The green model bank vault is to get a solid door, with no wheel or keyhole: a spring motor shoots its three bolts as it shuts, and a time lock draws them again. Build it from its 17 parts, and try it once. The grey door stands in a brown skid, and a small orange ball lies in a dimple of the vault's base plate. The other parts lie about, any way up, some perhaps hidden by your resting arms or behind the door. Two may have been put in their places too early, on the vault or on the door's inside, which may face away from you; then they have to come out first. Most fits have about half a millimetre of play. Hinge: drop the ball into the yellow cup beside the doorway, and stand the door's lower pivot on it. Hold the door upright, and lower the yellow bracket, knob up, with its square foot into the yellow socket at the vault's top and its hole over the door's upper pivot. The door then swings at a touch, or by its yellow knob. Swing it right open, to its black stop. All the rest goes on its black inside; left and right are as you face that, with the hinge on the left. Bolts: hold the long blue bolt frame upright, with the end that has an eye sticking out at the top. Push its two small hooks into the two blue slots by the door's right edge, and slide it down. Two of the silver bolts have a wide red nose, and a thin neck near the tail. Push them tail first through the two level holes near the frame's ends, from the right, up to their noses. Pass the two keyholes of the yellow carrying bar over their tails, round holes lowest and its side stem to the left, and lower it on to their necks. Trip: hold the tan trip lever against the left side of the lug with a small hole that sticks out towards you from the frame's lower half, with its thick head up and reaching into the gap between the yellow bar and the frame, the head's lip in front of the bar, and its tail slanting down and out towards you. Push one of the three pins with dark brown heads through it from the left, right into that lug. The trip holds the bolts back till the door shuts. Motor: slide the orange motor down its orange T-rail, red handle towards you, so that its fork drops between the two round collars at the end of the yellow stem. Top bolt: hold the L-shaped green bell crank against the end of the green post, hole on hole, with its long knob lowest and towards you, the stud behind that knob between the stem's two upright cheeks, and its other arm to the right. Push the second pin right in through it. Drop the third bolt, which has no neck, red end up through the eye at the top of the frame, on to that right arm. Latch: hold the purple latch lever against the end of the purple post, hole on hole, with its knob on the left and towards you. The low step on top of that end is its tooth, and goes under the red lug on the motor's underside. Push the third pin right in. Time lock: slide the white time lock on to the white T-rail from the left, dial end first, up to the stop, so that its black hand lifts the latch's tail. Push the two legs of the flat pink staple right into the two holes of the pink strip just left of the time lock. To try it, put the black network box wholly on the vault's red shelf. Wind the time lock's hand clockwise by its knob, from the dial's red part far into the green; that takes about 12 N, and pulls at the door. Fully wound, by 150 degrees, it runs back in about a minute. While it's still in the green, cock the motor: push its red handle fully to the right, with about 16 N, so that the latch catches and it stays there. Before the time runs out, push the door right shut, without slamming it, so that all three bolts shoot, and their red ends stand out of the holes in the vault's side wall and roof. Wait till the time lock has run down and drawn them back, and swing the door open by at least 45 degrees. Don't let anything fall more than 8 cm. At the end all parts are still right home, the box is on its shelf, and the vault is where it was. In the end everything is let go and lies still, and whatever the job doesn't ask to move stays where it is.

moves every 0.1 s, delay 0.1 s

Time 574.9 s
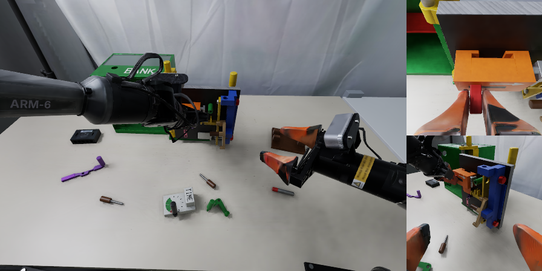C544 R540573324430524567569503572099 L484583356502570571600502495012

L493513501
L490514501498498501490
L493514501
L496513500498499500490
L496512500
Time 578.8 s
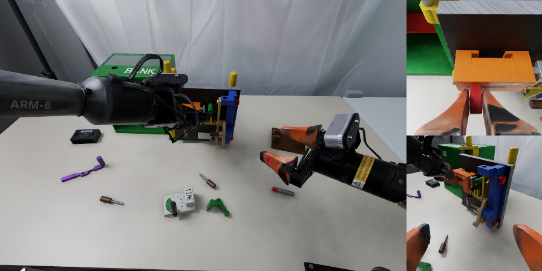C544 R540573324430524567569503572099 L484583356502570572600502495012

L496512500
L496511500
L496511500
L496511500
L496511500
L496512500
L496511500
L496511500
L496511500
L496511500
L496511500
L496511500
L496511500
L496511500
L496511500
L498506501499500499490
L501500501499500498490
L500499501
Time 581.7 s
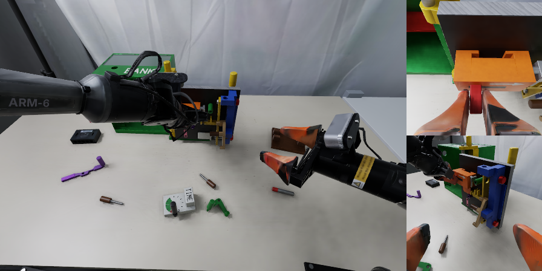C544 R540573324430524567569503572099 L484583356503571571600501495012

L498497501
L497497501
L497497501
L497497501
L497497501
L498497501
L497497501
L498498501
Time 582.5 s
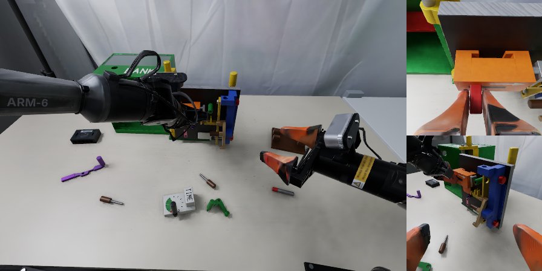C544 R540573324430524567569503572099 L484582356503571571600500495012

L498498501
L498498501
L500498499
L502499497500501500490
L501498497
L501498497
L501500497
L501501497
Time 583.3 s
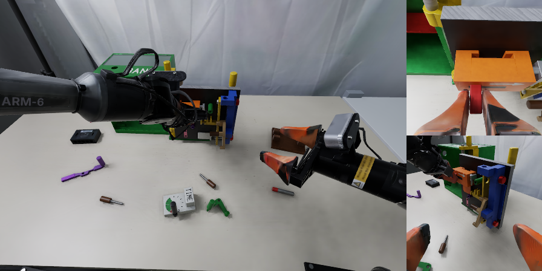C544 R540573324430524567570503572099 L484581356504570571600500495012

L501502497
L501502497
L501502497
L502502497
L501502497
L501502497
L501502497
L501502497
L501502497
L501503498
L501504498
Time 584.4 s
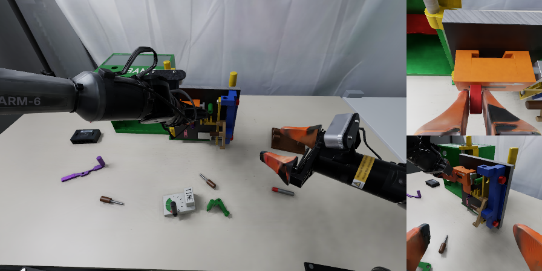C544 R540573324430524567570503572099 L484581356504570571600499495012

L501504498
L501504498
L501504498
L501503497
L501503498
L501503498
L501503498
L501503498
L501503498
L501503498
L501503498
L501503498
L500503498
L500503499
L500502499
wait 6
L497502501
L495503501500499500490
L496503502
L498502503
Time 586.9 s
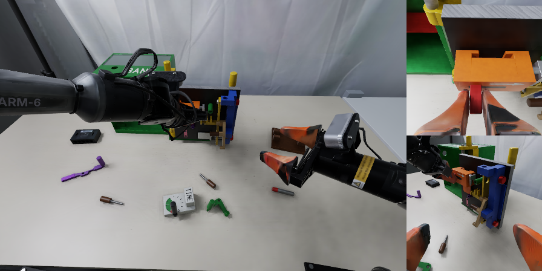C544 R540573324430524567570503572099 L484582355503571571600500495012

L499501504
L499501504
L498500504
L498499504
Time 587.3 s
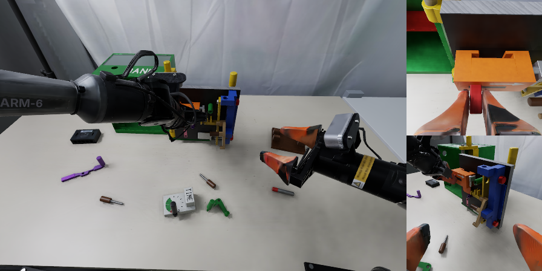C544 R540573324430524567570503572099 L484582355504571571600500495012

L498499503
L498499503
L498499503
L498499503
L498499503
L498499503
L498500503
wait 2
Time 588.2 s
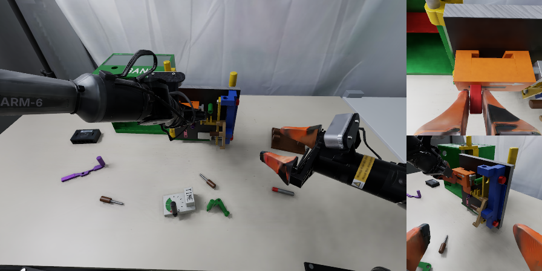C544 R540573324430524567570503572099 L484582356504570571600500495012

hold
L500500501500500499490
L501501501500500497490
L501502501500500496490
L500504501500499496490
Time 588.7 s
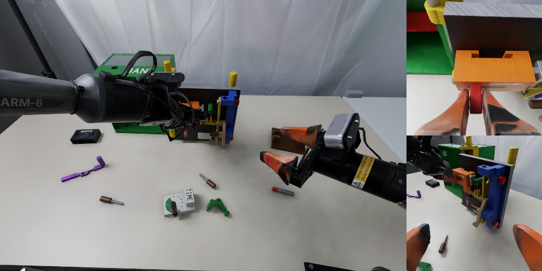C544 R540573324430524567570503572099 L484583356505570571600498495012

L502503500500500497490
L503502499
L503501499
L504501499500501500490
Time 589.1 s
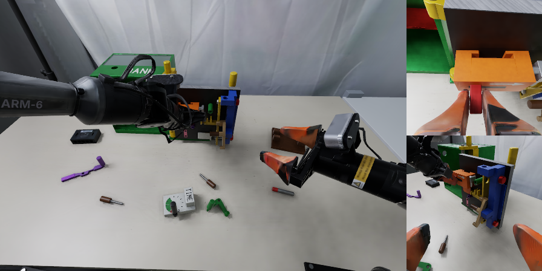C544 R540573324430524567570503572099 L484584356506570571600496495012

L503502499500501502490
L503502499500501503490
L502503499500500504490
L501504500500500505490
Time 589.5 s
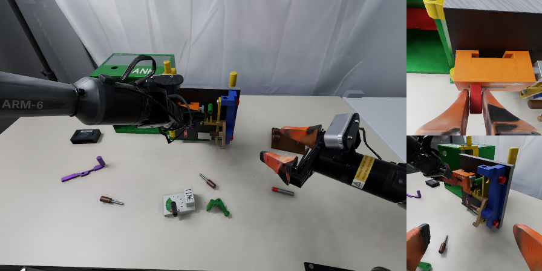C544 R540573324430524567570503572099 L484584356506570571600497495012

L500504499499499505490
L499503499500499504490
L499502500
L498502500500499501490
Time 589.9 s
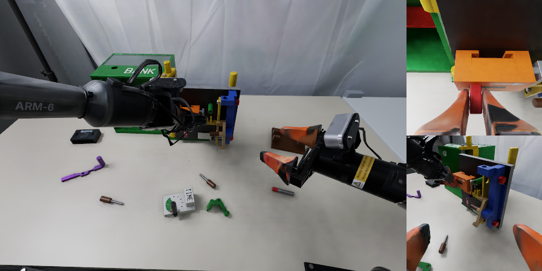C544 R540573324430524567570503572099 L484586356503571571600500495012

L498501500
L499501500
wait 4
L499502500
L501502500
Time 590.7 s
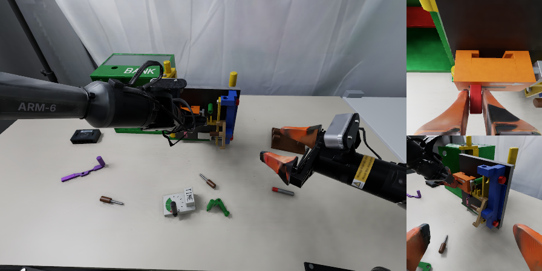C544 R540573324430524567570503572099 L484586356503571570600501495012

L502503499
L502503499501501500490
L502504499
L501506499
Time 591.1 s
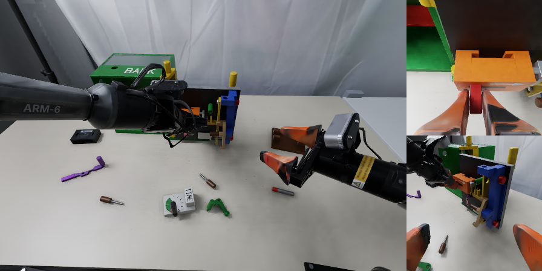C544 R540573324430524567570503572099 L484587356502571571600502495012

L501507499
L501507499
L501507499
L501507499
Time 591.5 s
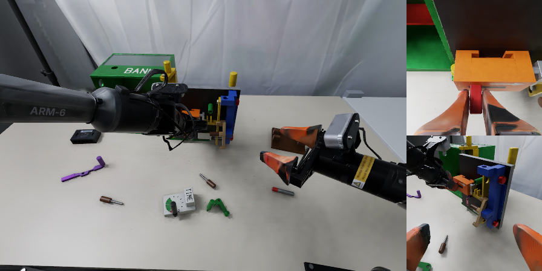C544 R540573324430524567570503572099 L484589356502570571600502495012

L501505499
L501503499
L501502499
L501502499
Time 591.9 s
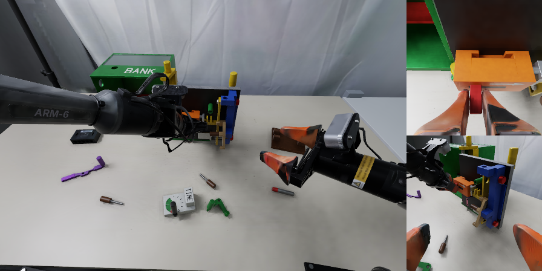C544 R540573324430524567570503572099 L484590356502570571600502496012

L501502499
L501502499
L501502499
L501502499
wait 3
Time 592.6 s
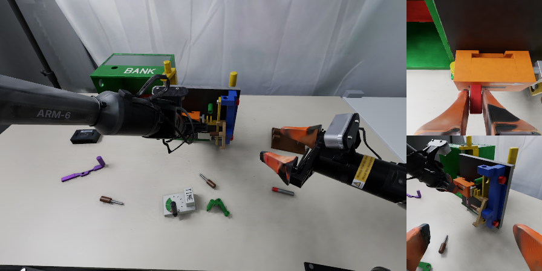C544 R540573324430524567570503572099 L484591356502571571600502496012

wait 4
L498501500
L496504502500499499490
L496507501
L496508500500498500490
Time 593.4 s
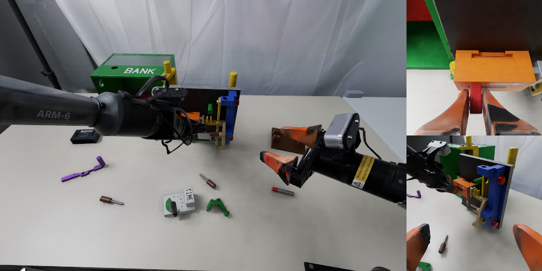C544 R540573324430524567570503572099 L484592356503571571600501495012

L496509499499499502490
L496511498498499503490
L496511498498499503490
L496511498498499502490
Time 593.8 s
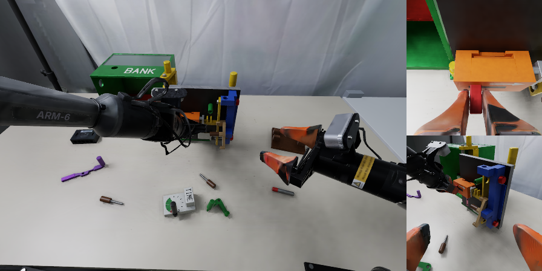C544 R540573324430524567570503572099 L484592356503570571600500495012

L497508499
L498505500499499501490
L498503500
L499502500
L499502500
L499502500
L499502500
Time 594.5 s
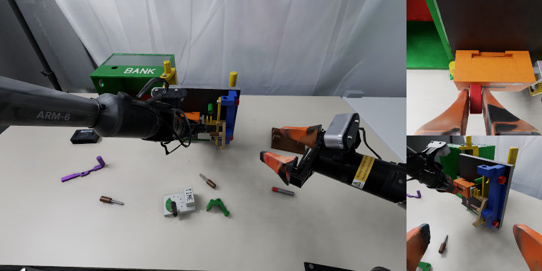C544 R540573324430524567570503572099 L484592356503570571600500495012

L499502500
L499502501
L499502501
L500502501
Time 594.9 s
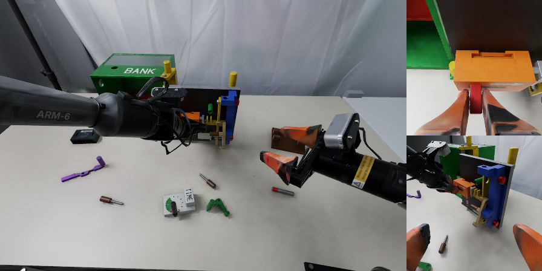C544 R540573324430524567570503572099 L484592356503570571600500495012

L500502500
L500502500
L500502500
L500502500
L499502501
L499502501
L499502501500500500514
L500502500500500500513
L500502500500500500510
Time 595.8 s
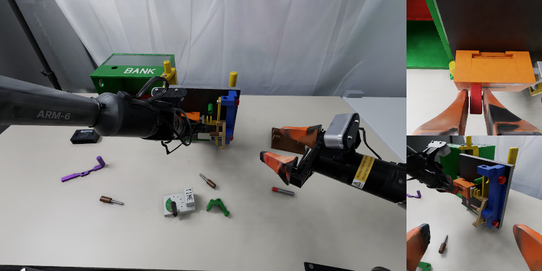C544 R540573324430524567570503572099 L484592356503571571600500496023

hold
hold
hold
hold
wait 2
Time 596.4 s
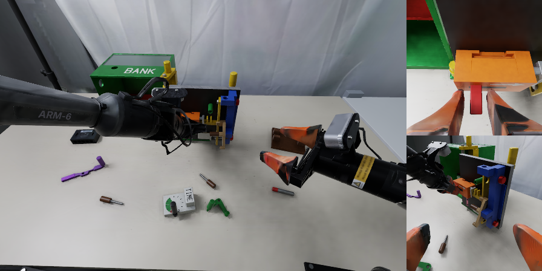C544 R540573324430524567570503572099 L484592356503570571600500496024

hold
hold
hold
R489510497497496499500 L500497496
R478520495494491498500 L499494492
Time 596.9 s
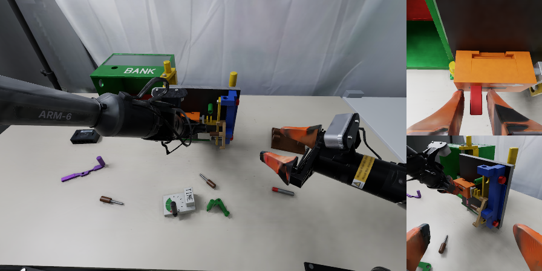C544 R539574324429524566569503573099 L484592356503570571600500496024

R470527494492488498500 L499490489
R471530491492488497500 L496485483499502500540
R472530488493489497500 L492482478499504501540
R473531486493490496500 L489482475498505502540
